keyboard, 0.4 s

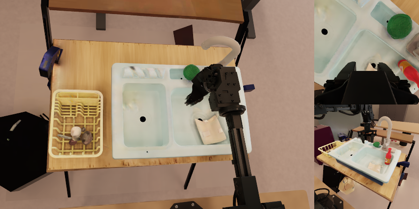R 231 615 204, 0 100 2, 77 -1 63, 34. Camera 775, 19 94 27, 98 -20 0

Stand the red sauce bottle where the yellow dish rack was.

> d45 r7 w11 q5
